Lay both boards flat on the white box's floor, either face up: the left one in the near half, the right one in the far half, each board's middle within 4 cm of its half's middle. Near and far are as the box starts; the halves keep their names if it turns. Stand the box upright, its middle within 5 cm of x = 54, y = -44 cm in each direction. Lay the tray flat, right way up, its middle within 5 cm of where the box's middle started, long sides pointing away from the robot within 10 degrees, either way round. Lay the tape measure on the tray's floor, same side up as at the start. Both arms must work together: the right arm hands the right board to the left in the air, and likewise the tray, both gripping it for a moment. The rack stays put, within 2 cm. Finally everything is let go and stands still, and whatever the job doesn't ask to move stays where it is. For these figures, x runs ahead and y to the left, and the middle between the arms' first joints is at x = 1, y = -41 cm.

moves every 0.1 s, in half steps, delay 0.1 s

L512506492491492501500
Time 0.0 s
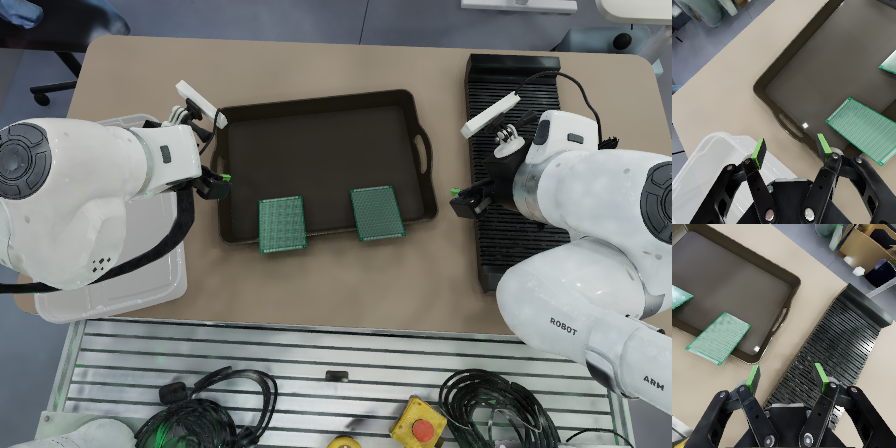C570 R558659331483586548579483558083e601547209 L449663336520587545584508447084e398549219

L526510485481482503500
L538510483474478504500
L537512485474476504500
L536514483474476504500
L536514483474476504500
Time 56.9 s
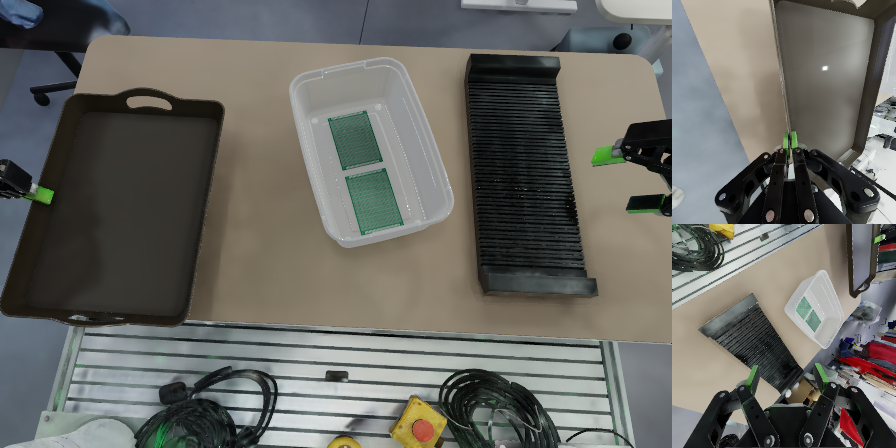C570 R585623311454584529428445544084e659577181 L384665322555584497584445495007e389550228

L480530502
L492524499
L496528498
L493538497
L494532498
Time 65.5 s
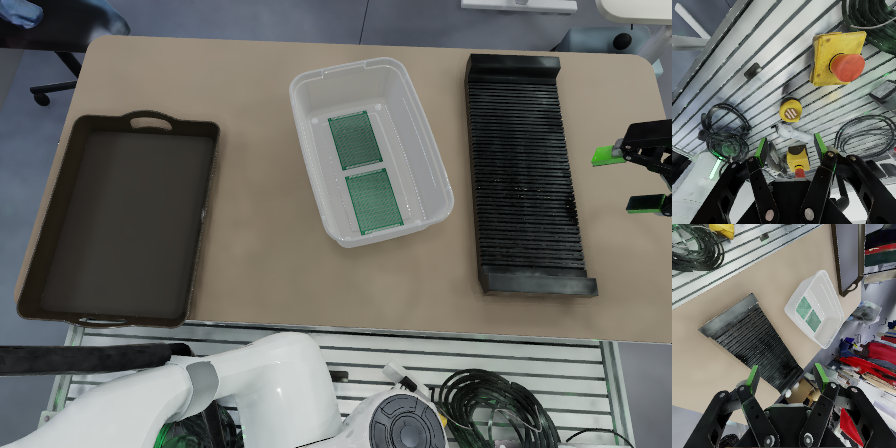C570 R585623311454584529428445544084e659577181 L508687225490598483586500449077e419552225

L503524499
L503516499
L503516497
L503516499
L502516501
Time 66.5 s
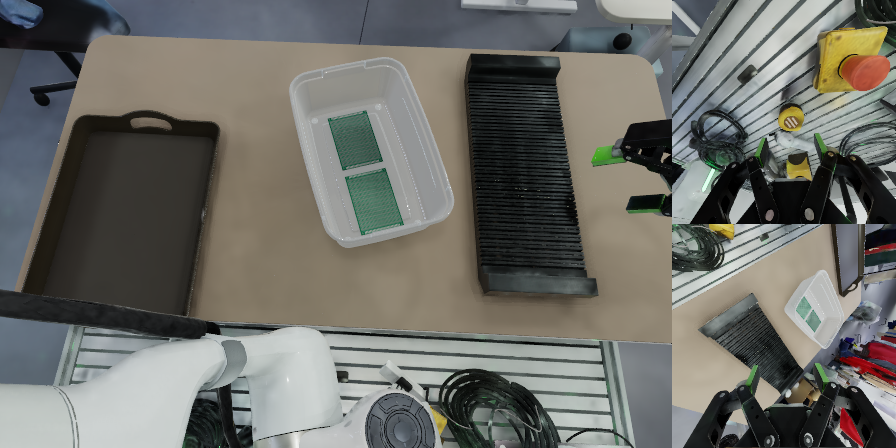C570 R585623311454584529428445544084e659577181 L508695225490598483586500449077e424555234

hold
hold
L498522495499502502500
L496544490499504502500
L495562487
L495560491
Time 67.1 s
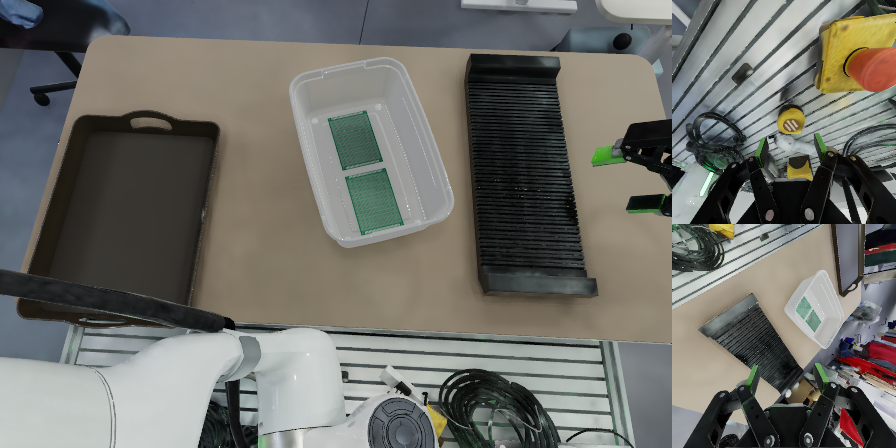C570 R585623311454584529428445544084e659577181 L507701223488598482585501448077e427557238

L497538497
L501528494
L499526497
L498530495
L499526497
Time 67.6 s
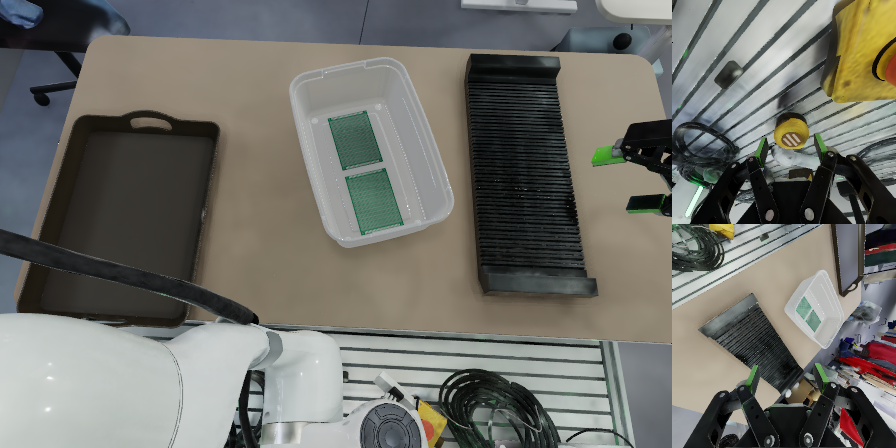C570 R585623311454584529428445544084e659577181 L506711221489598483585501448077e433561245

L501512498
L501508498
L501510498
L499516497
L499516497
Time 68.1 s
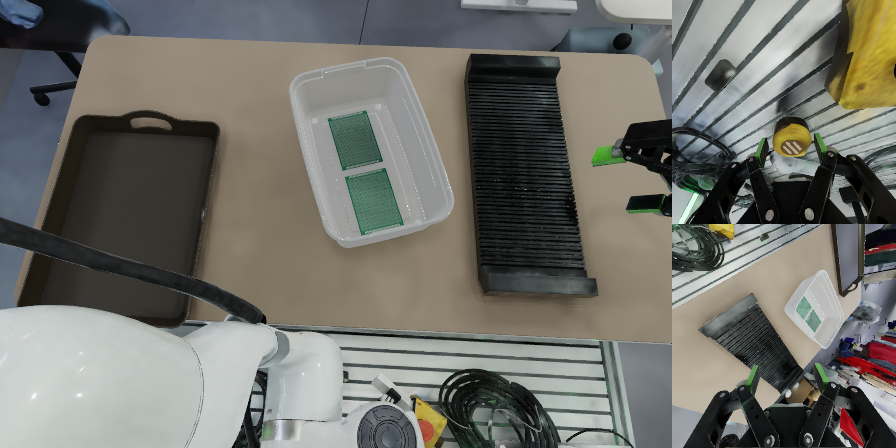C570 R585623311454584529428445544084e659577181 L506714221489598483585501448077e436564246

L501514498
L501510498
L501504498500502500460
L502500501500502500460
L502498501500500500460
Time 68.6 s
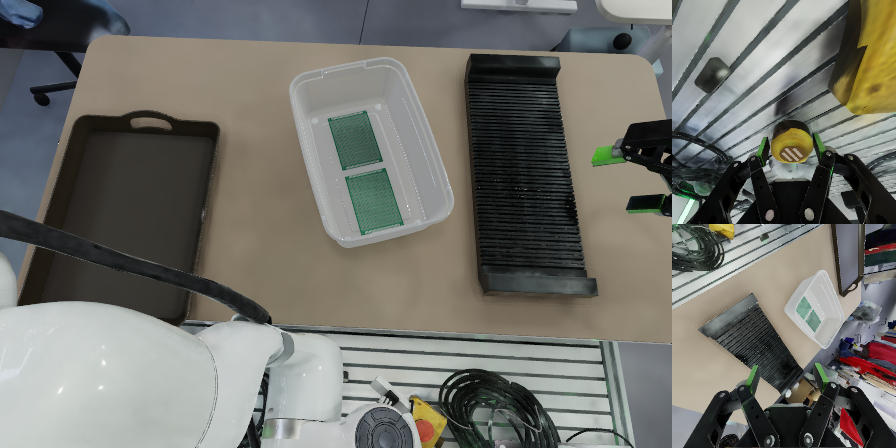C570 R585623311454584529428445544084e659577181 L506717220489598483585501447069e438565247

L500500500500500500460
L500500500498500499460
L500500500499500497460
hold
hold
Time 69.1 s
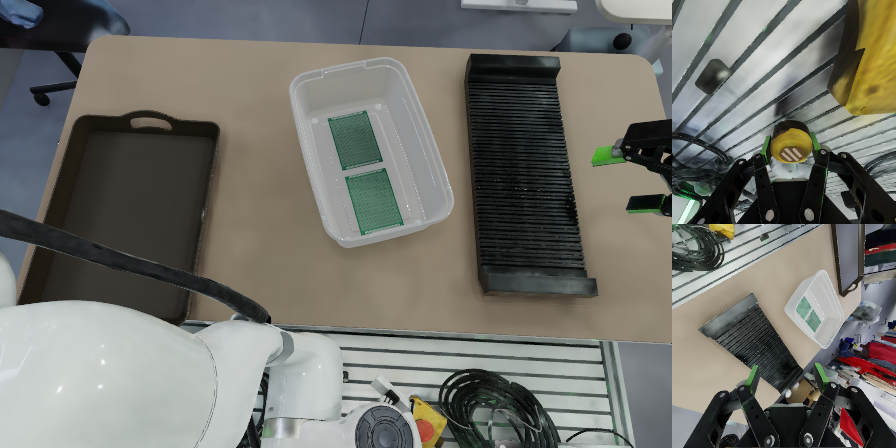C570 R585623311454584529428445544084e659577181 L506717220489598483585500447064e437565247

hold
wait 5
L502482520
L505464539
L508422543
L509396524
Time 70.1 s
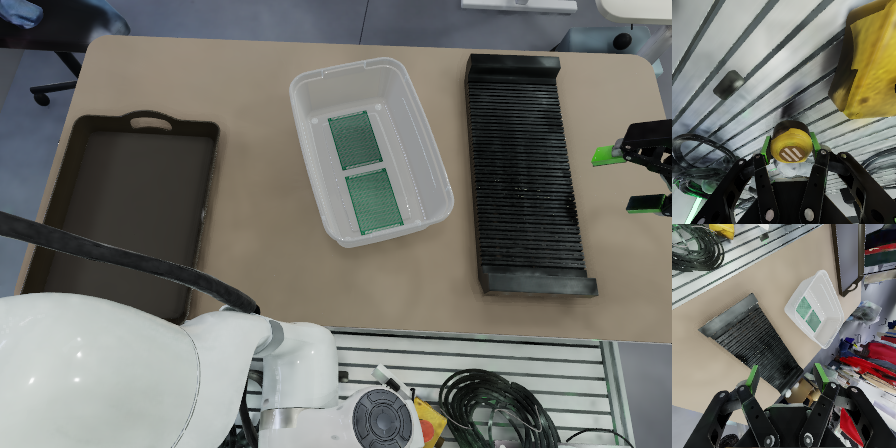C570 R585623311454584529428445544084e659577181 L507712225490598482585499448064e433562245

L508382508
L505386509
L502388505
L499388502
L491388501
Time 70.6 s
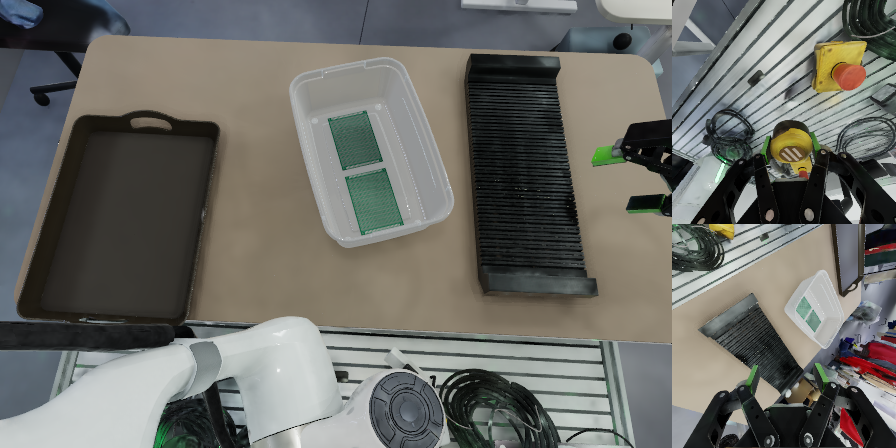C570 R585623311454584529428445544084e659577181 L509684229490598483585499448064e418552224

L486392507
L469424526
L456456536
L456480538
L456484536
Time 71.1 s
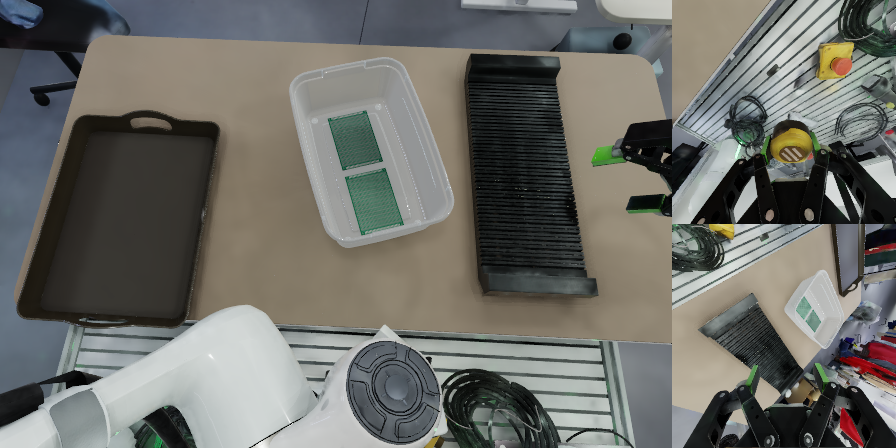C570 R585623311454584529428445544084e659577181 L502665235490598482585500448064e408551203

L451488538
L450494542
L451494542
L451492542
L450492542
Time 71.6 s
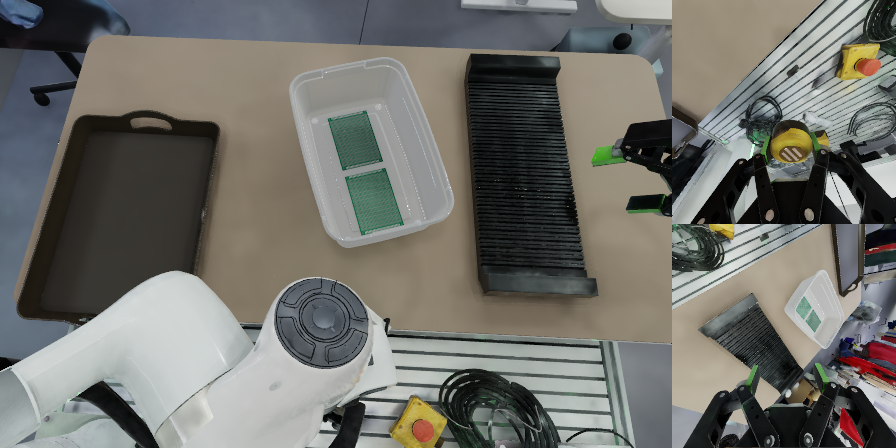C570 R585623311454584529428445544084e659577181 L489663246490598482585499448064e403552197

L450494542
L449494543
L451494544
L451494542
L450494542
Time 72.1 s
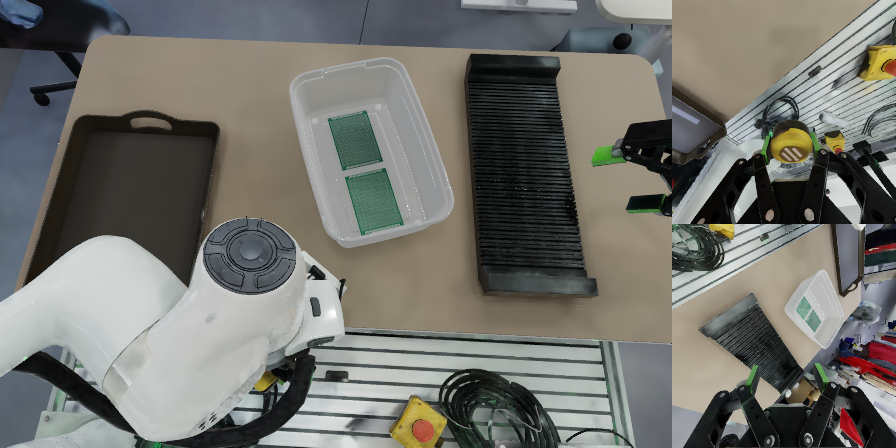C570 R585623311454584529428445544084e659577181 L476663258490598482585499448064e401552195

L449494543
L451496544
L451496544
L451496542
L451496544
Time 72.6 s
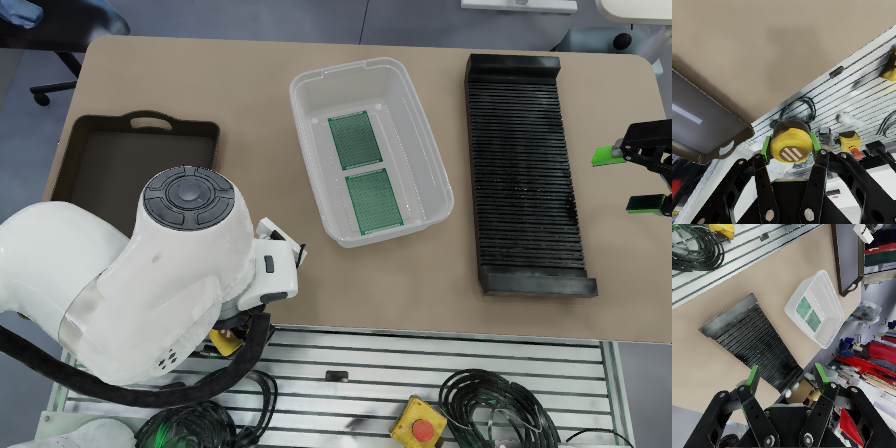C570 R585623311454584529428445544084e659577181 L463664270490598482585499448064e401552195

L450498546
L451498544
L453498545
L453500545e494494524
L453500545
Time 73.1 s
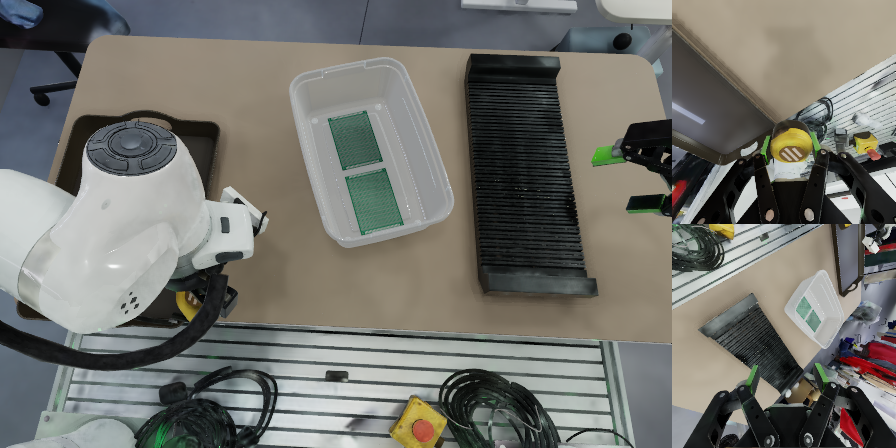C570 R585623311454584529428445544084e659577181 L450664281490598482585499448064e401552198

L453500545
L454498548
L452498547
L453500545
L452500547
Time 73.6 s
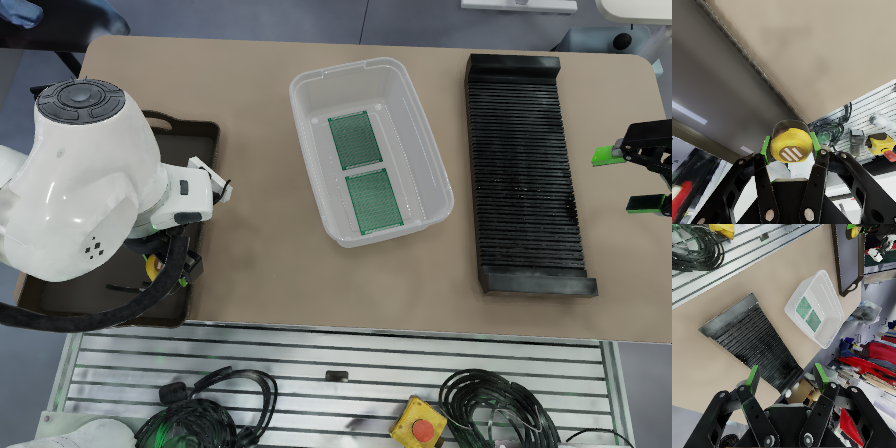C570 R585623311454584529428445544084e659577181 L437665293490598482585499448064e402550204

L452498547
L454508546
L455516544
L458520543
L472536529
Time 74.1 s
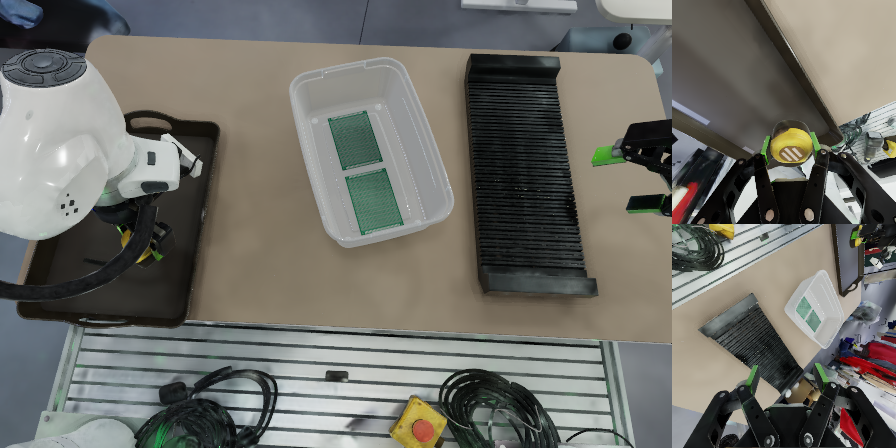C570 R585623311454584529428445544084e659577181 L424669304490598482585499448064e402549213

L486554518
L494550508
L494528508
L498510504
L499510502
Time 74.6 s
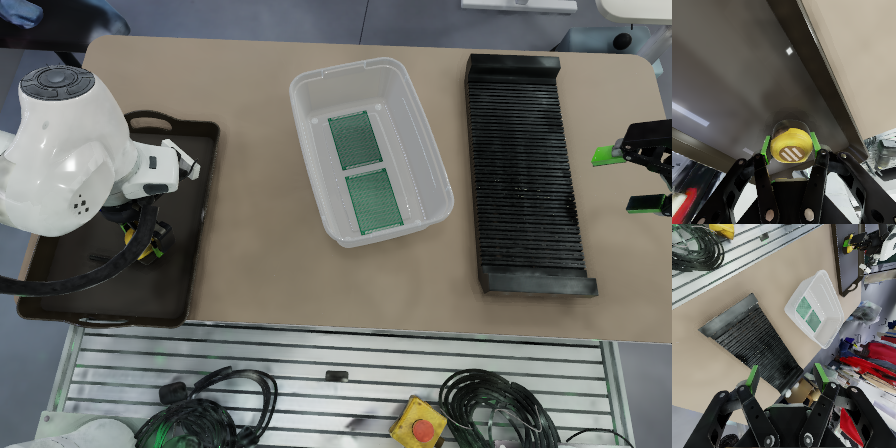C570 R585623311454584529428445544084e659577181 L421679307490598482585499447064e402549223

L501514503
L501504503
hold
L499494502501500503520
L499494502501500503520
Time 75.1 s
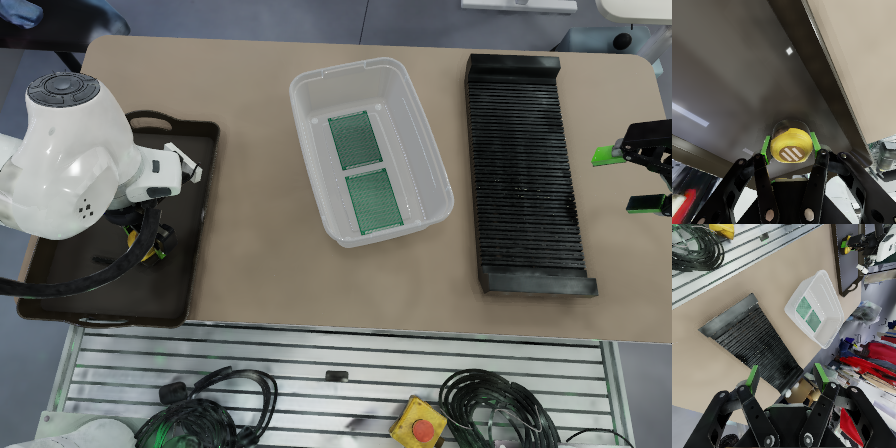C570 R585623311454584529428445544084e659577181 L421682307490598482585499447064e403549224

L499494502501500503520
L500498500500500500513
hold
hold
hold
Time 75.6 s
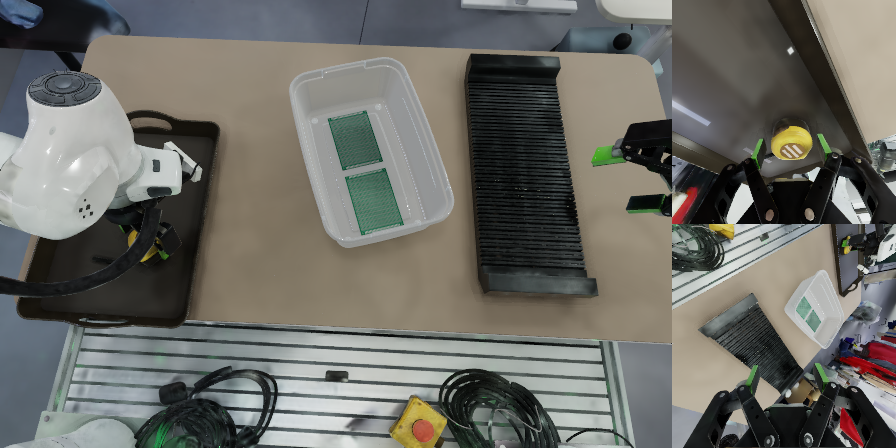C570 R585623311454584529428445544084e659577181 L421681308489598483585500447083e403549223

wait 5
L502470505
L507440509
L508410508
L505408504
L501418503
L500424500
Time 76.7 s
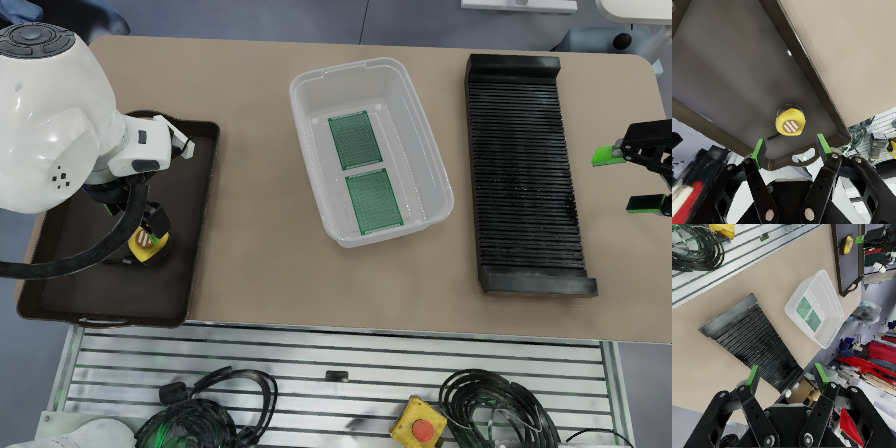C570 R585623311454584529428445544084e659577181 L422664310490598483585500447083e402549216

L501458498
L499486497
L499506497
hold
hold
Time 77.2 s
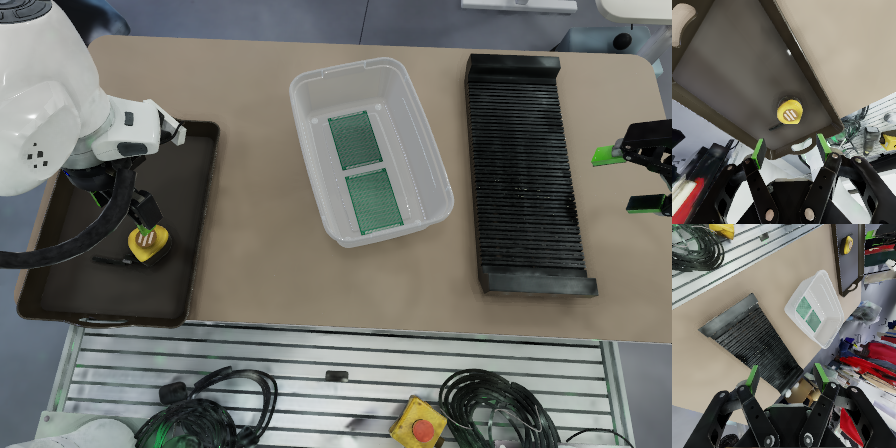C570 R585623311454584529428445544084e659577181 L422657310490598483585500447083e402549213

hold
hold
hold
hold
hold
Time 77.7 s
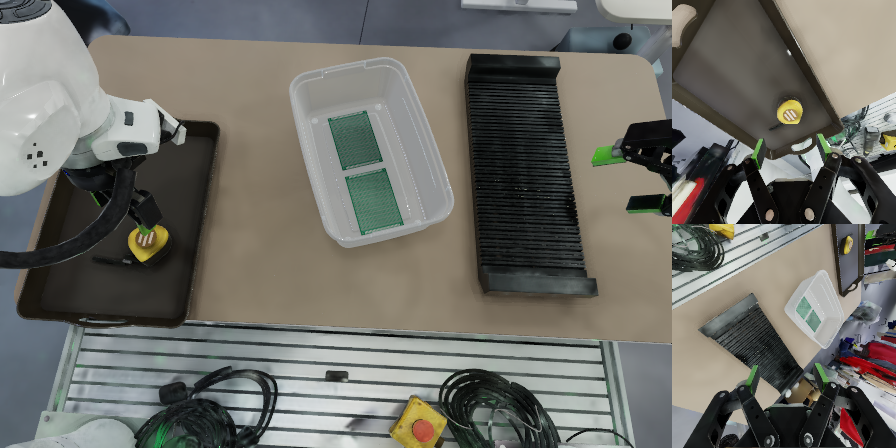C570 R585623311454584529428445544084e659577181 L422656310490598483585500447083e402549213

hold
hold
hold
hold
hold
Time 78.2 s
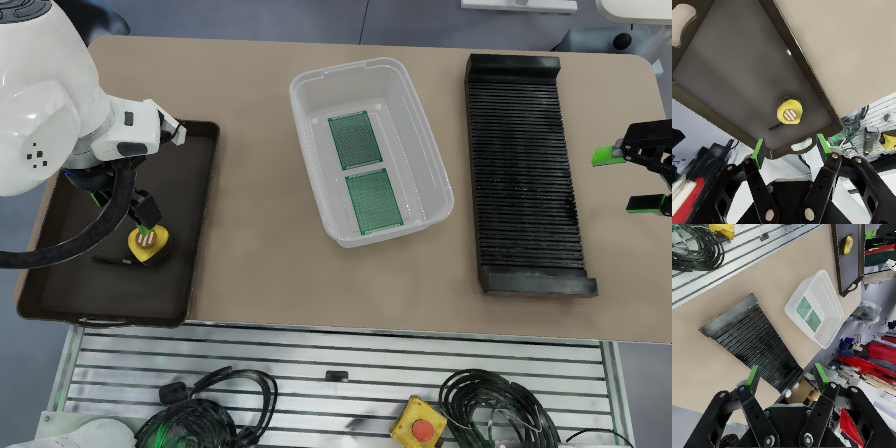C570 R585623311454584529428445544084e659577181 L422656310489598483585500447083e402549213

hold
hold
hold
hold
hold
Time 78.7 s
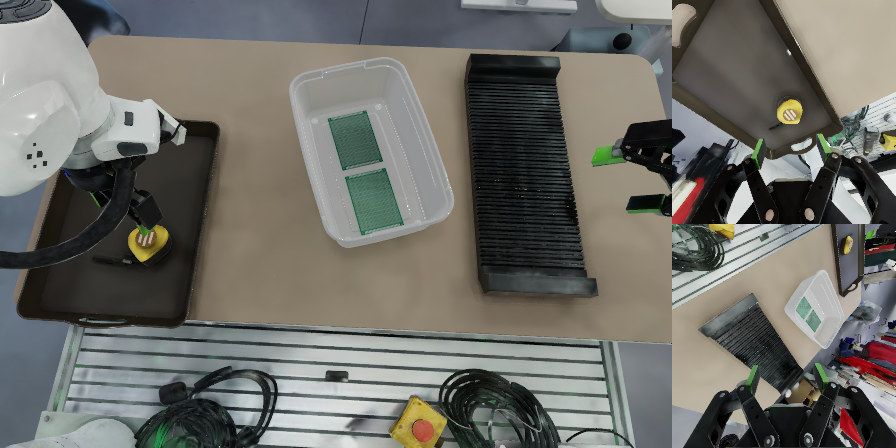C570 R585623311454584529428445544084e659577181 L422656310489598483585500447083e402549213

done
